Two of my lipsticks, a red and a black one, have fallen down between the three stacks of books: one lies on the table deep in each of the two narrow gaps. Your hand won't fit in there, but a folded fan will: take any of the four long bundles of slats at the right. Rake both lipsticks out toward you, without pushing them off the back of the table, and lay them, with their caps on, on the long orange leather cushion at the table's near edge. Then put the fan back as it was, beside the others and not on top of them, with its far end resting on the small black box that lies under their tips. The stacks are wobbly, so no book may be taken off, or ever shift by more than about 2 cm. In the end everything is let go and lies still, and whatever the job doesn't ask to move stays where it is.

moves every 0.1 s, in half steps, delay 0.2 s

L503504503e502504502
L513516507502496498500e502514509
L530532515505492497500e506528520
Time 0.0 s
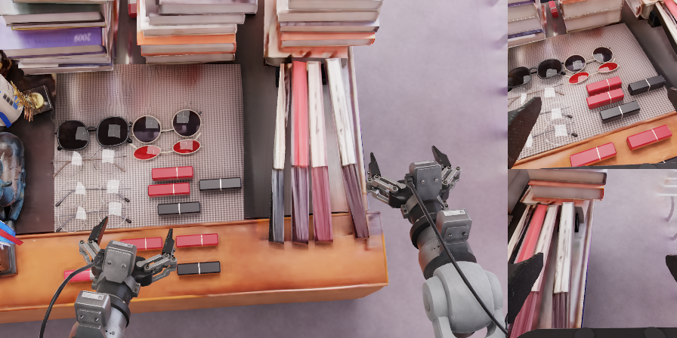C577 R559803333489556582599500513101e584748180 L455802301514560579599500483100e427726158

L552550517506492493500e510542531
L571562520506490493500e511554543
L588570519506490493500e513560554
L611570516508492491500e515566563
L621566510510494494500e517566573
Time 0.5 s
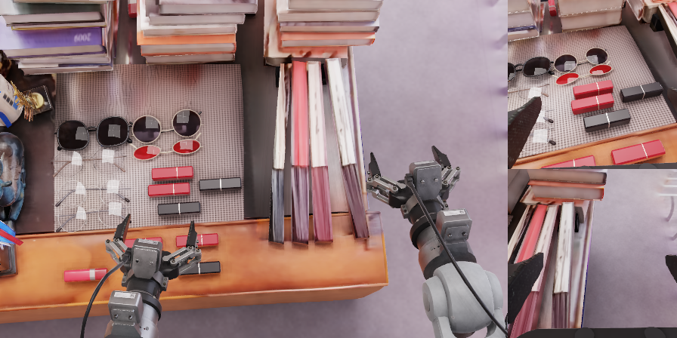C577 R559803333489556582599500513101e584748180 L465812306509555583600498491100e429734165

L626564503509496496500e518566580
L624556496509498498500e518562586
L617548490510500502500e517556590
L605540488513502505500e517550592
L587532486513504505500e516542589
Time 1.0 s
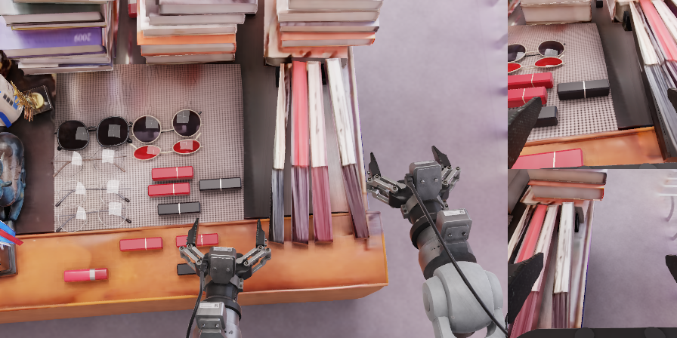C577 R559803333489556582599500513101e584748180 L492826308504547588600494498100e432749183

L566528488513504505500e513534583
L547522490513504505500e513526574
L532518495511504506500e511520562
L519512498509504506500e508514547
L510506500507502504500e506508530
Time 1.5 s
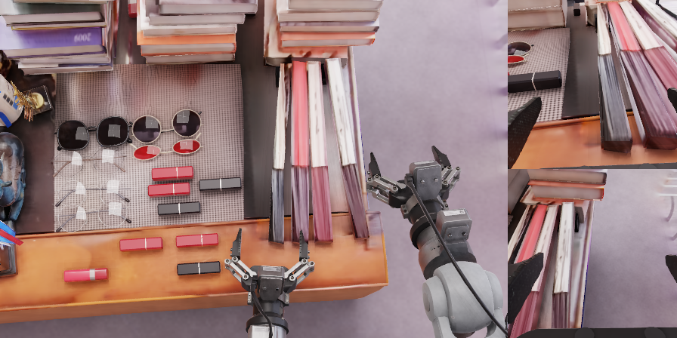C577 R559803333489556582599500513101e584748180 L508832305503536593600498497100e436758202

L506502499e503504513
L504500501
hold
hold
hold
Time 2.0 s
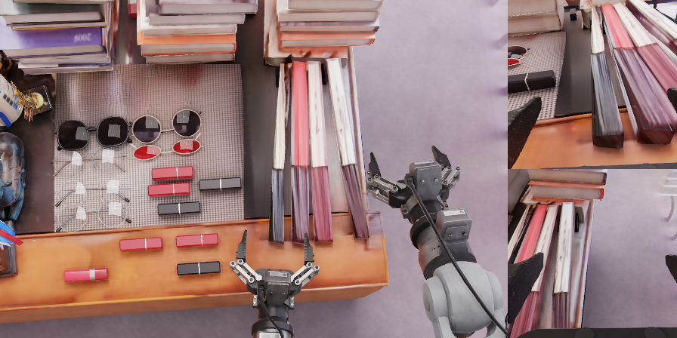C577 R559803333489556582599500513101e584748180 L510833305503533594600501496100e437759208

hold
L500500500500500500493
L500502500498500500493
L502504502498500500478
L501506504498502500482
L501508506498502500469
L499510506498500502478
L497512505498500502469e496502520
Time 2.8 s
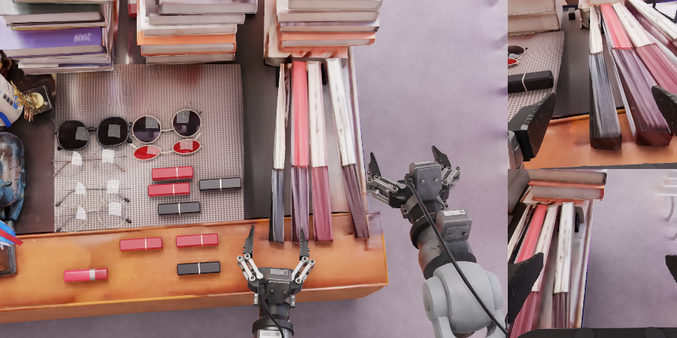C577 R559803333489556582599500513101e584748180 L510834305504533594600500496077e437759209

L499514506498500500479e495502522
L500516508500502500481
L497524505498500502490
L500516502498500500494
L502512502
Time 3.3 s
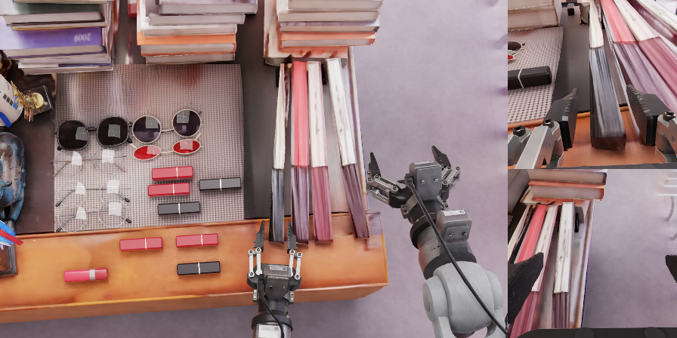C577 R559803333489556582599500513101e584748180 L510837307504535594600501495040e437760212

L498516502
L500518502
L500516502
L500516502
L498514502
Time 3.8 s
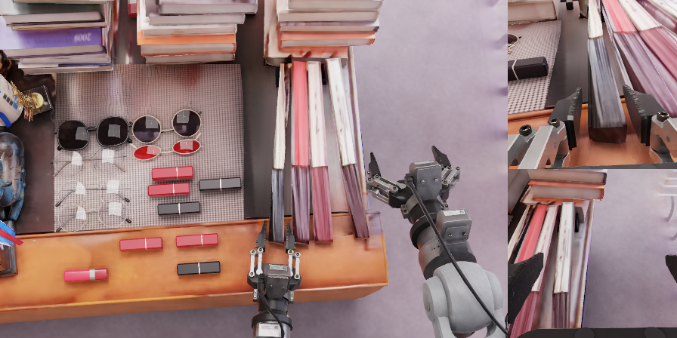C577 R559803333489556582599500513101e584748180 L510840307505535594600500495036e439761213

L498510502500500502464e501502513
L498504502500500502464e497502512
L500500502500500500473
L498502500500500500473
L498502500500500500473
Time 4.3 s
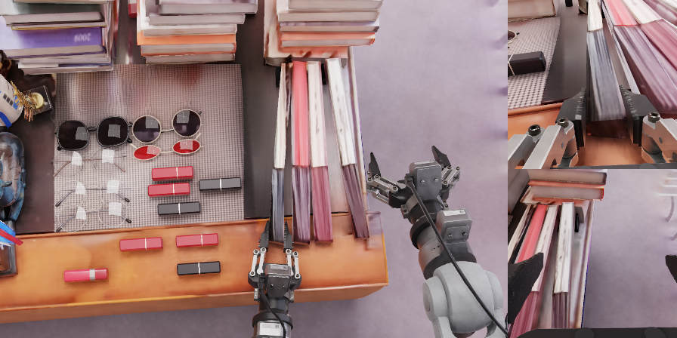C577 R559803333489556582599500513101e584748180 L510842308504535594600501495027e440761215

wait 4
L498492498
L498484498498500500490
L500466492494498499490
L503450486492498498490
L490452488494496499490
L475462493497494497490
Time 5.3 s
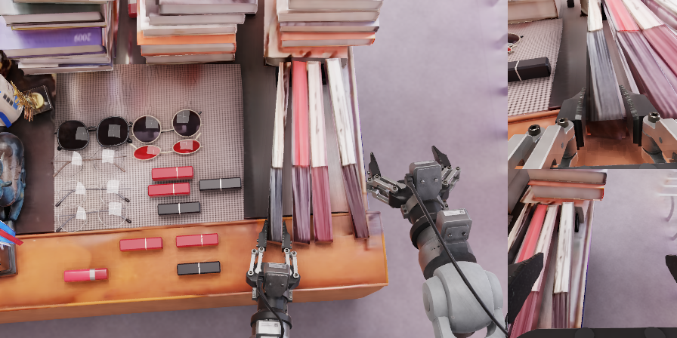C577 R559803333489556582599500513101e584748180 L510838307504537593600501496027e437760214

L466480495498494500490
L470492496
L477498495498496500490e483496504
L480498496e484496507
L488494499
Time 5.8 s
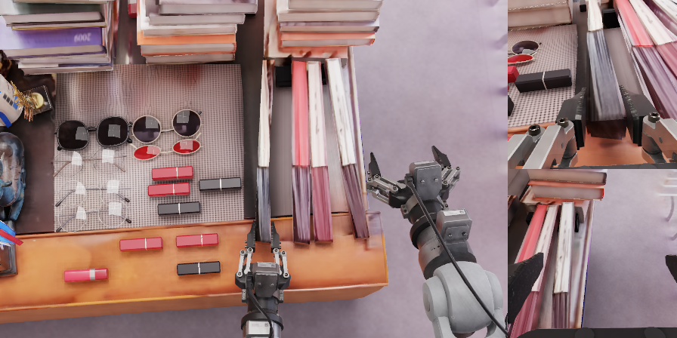C577 R559803333489556582599500513101e584748180 L503833306500540592600501499027e430758211

L491494502502498498490
L491496502
L490498500
L486498499500498500490
L490498500
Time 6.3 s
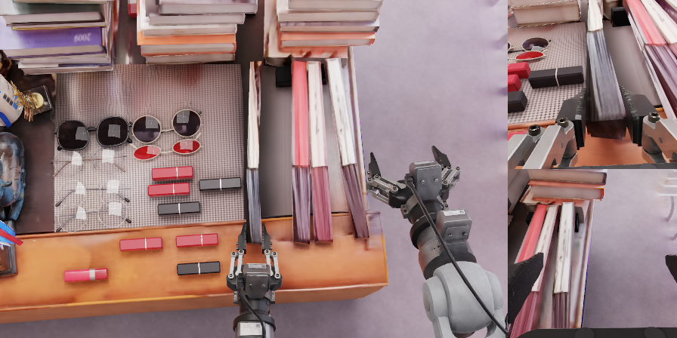C577 R559803333489556582599500513101e584748180 L500832305499540592600501501027e427757212

hold
hold
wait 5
L499490516496498499490
L499480533492498498490
L502464556490500498490
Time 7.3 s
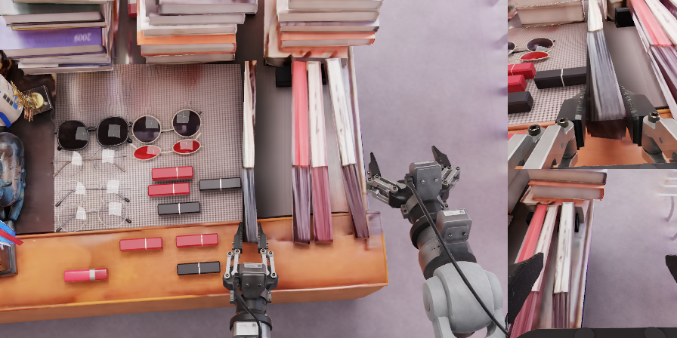C577 R559803333489556582599500513101e584748180 L498832305498541591600501502027e426757212

L503456570488500497490
L501454570490500498490
L503452570490500498490
L501456570490500498490
L502452574490500498490
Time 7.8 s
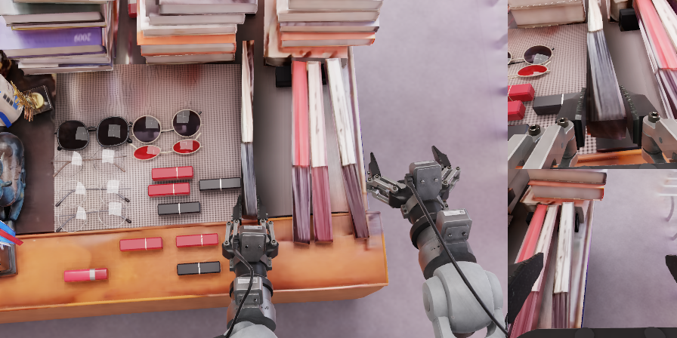C577 R559803333489556582599500513101e584748180 L498826317497552586600501503027e423756217

L500454576490500498490
L502452576490500498490
L500452578490500498490
L503466552
L503466552496500499490
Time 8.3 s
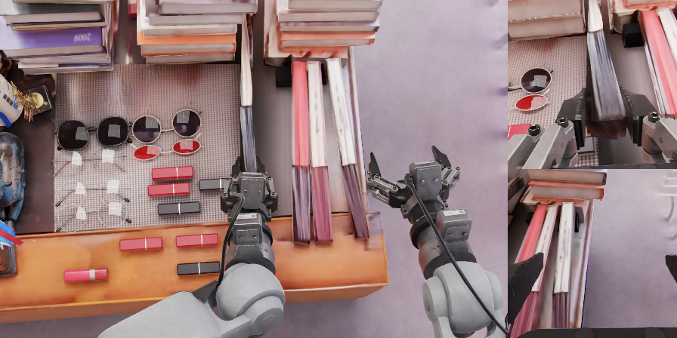C577 R559803333489556582599500513101e584748180 L497818333497562579600501503027e422756226

L504472556490500500490
L501454580490498498490
L500464557
L500466555496500499490
L502472558490500500490
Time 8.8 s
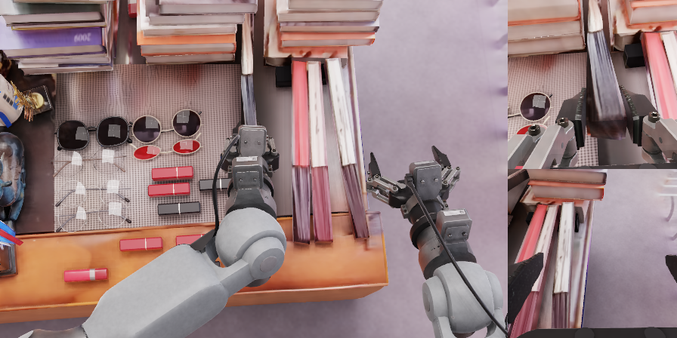C577 R559803333489556582599500513101e584748180 L497811346497568573600501503027e426757236

L499458580490498500490
L498468559e499482569
L498482559494498499490e492474576
L496494567491502502490
L495488569494500501490
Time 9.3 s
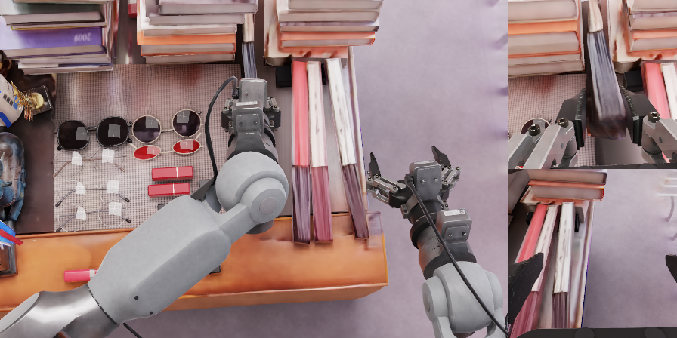C577 R559803333489556582599500513101e584748180 L498805358498575567600500503027e429755249

L498498565494500499490e503470570
L500514566492500500490e501462580
L492526556
L495536532
L503540507
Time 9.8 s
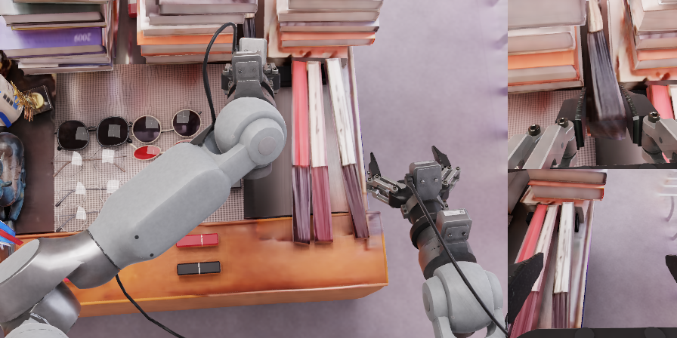C577 R559803333489556582599500513101e584748180 L497807373498579561600500503027e430749264

L502530502e491484521
L502514492e482482519
L498502483
L500500461
L504500444
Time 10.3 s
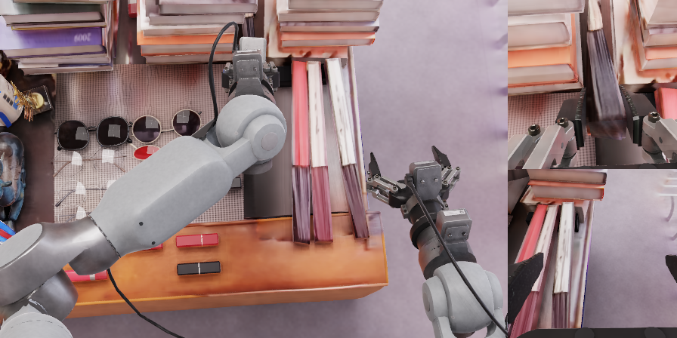C577 R559803333489556582599500513101e584748180 L497813374498579561600501503027e429746268

L504502433
L505502431e473504474
L505502431e475502474
L505502438
L505502456
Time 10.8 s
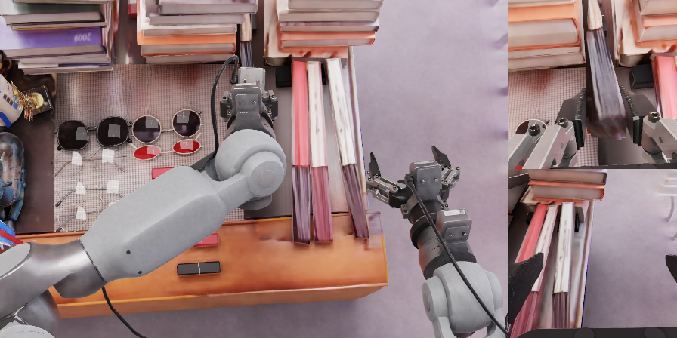C577 R559803333489556582599500513101e584748180 L497813361497579561600501503027e424748262

L503500466
L502500470
L502502470
L501502476
L500502480
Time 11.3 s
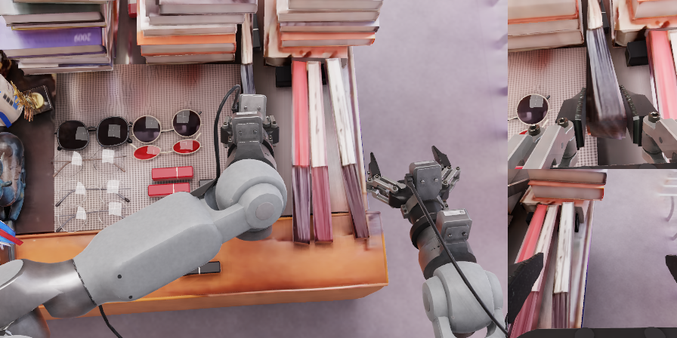C577 R559803333489556582599500513101e584748180 L498813351498579561600501503027e421749257

L501502486
L501502486
L501502486
L499502484e502508480
L501502486e502510480
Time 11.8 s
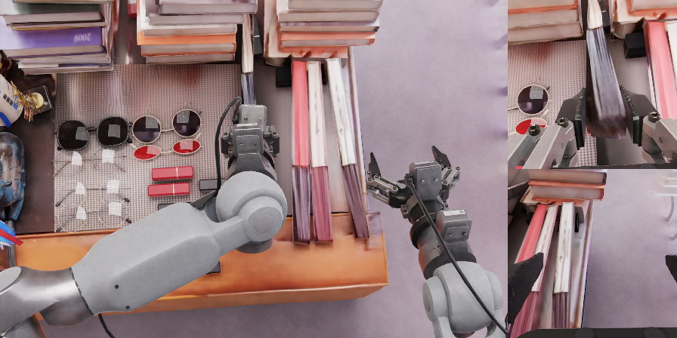C577 R559803333489556582599500513101e584748180 L498813347498579561600501503027e420749255

L502502490
L505500497
L502500498
hold
hold
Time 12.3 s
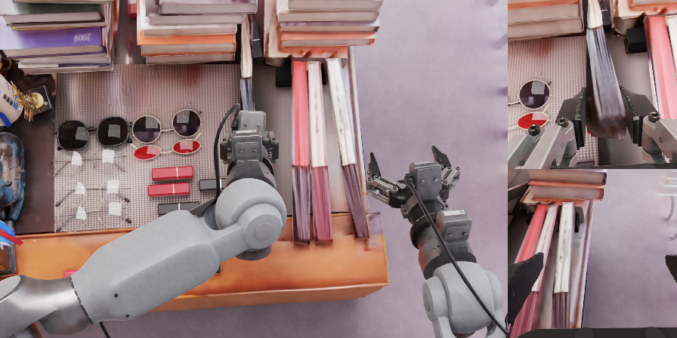C577 R559803333489556582599500513101e584748180 L497813345497579561600501503027e420750253

L504498509496502499490
L504494519
L505490536497504497490
L504492546496506499490
L498498536
L497506522
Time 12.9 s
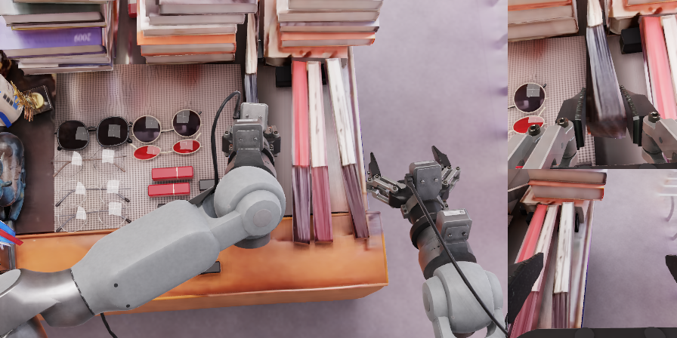C577 R559803333489556582599500513101e584748180 L499813348500582558600500500027e420750255

L499508494
L498502479e486494499
L500500453e479496485
L495500438
L500500426
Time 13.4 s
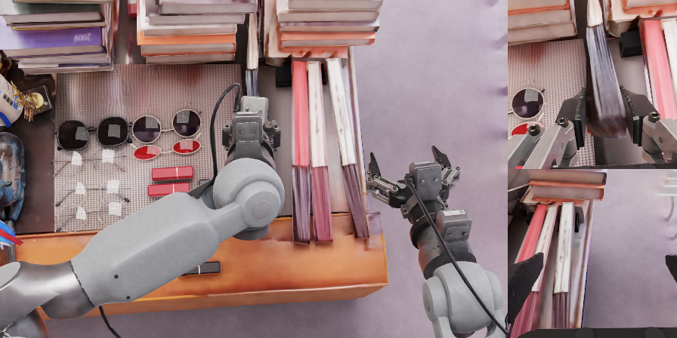C577 R559803333489556582599500513101e584748180 L499814348500582558600500499027e420749256

L500502424
L500502424
L498502424
L499502440e489508455
L500502455e494508460
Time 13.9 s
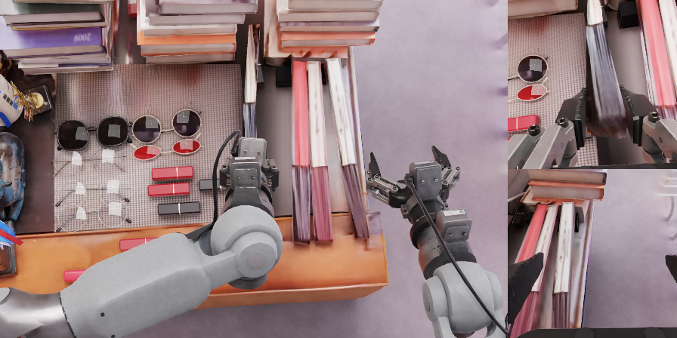C577 R559803333489556582599500513101e584748180 L498813331500581558600501499027e415750248

L499488477496500499490
L499472494
L498448502494500499490
L495430503494500499490
L493434484496500499490e495500493
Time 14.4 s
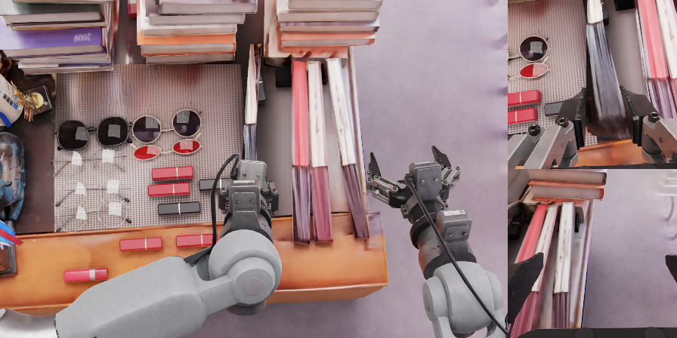C577 R559803333489556582599500513101e584748180 L498811322500583555600501499027e414751242

L487452456e487498475
L491478457
L473488463498500500490
L450486465
L457490472
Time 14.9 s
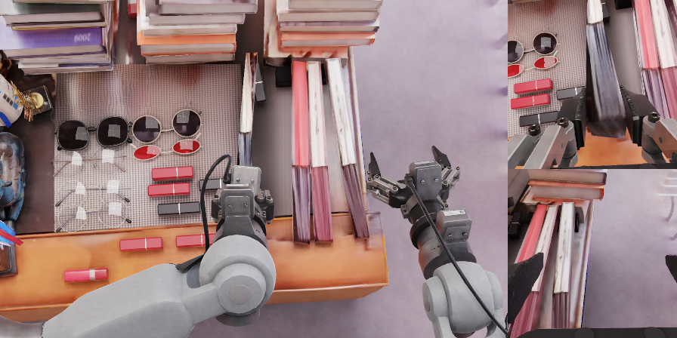C577 R559803333489556582599500513101e584748180 L496800316501585552600500498027e411749240

L454494486
L439496497
L418498499500496500490
L453498500
L453498500
